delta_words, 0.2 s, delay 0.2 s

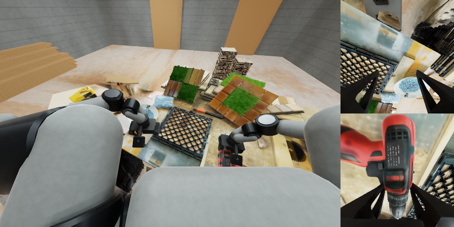R 302 540 241, -2 100 -1, -97 -2 24, 57. L -117 449 278, 0 100 0, -100 0 2, 89. Base. Camera 597, 0 72 69, 100 0 0

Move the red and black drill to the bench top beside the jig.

R right 11 down 4 near 2 ccw 2 close 42 B500500500
